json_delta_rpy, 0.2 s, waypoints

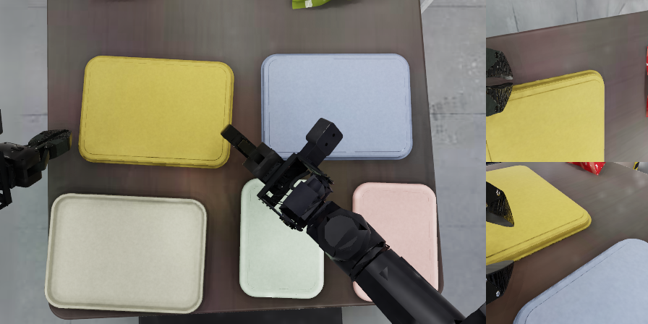R 453 -1 -119, 54 45 -71, -45 -56 -69, 43. L 469 331 -130, 49 -36 -79, -29 -93 24, 6. Camera 300 -8 851, 10 -1 -99, -4 -100 1

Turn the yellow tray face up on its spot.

{"right": {"position": {"x": 0.0, "y": 0.0, "z": -14.0}, "rotation": {"roll": -0.4, "pitch": 0.6, "yaw": 0.6}, "grip": 0.47}, "left": {"position": {"x": -0.1, "y": -2.0, "z": -14.0}, "rotation": {"roll": 0.1, "pitch": 0.1, "yaw": -0.1}, "grip": 0.04}}
